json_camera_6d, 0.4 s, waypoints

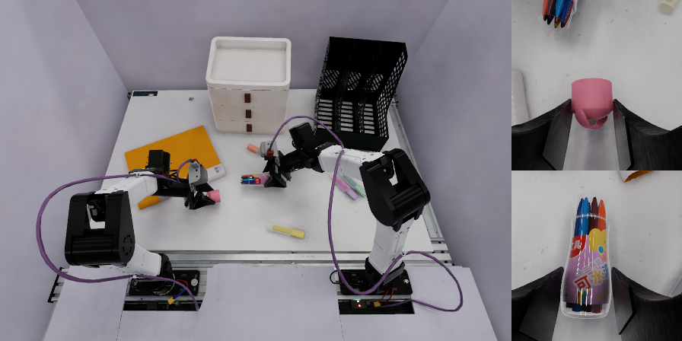R 33 25 906, -86 31 40, -5 -85 53, 49. L -142 81 876, 90 10 43, 17 82 -54, 41. Camera 853, -2 -51 -86
{"right": {"position": [0.033, 0.025, 0.906], "rotation": [-0.504, -0.437, -0.745, -0.052, -0.845, 0.532], "gripper": 0.049}, "left": {"position": [-0.142, 0.081, 0.876], "rotation": [0.407, -0.557, -0.724, 0.170, 0.825, -0.539], "gripper": 0.041}}

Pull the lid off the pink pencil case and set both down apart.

{"right": {"position": [0.039, 0.036, 0.923], "rotation": [-0.504, -0.427, -0.751, -0.046, -0.855, 0.517], "gripper": 0.006}, "left": {"position": [-0.143, 0.098, 0.887], "rotation": [0.403, -0.551, -0.731, 0.211, 0.833, -0.512], "gripper": 0.000}}
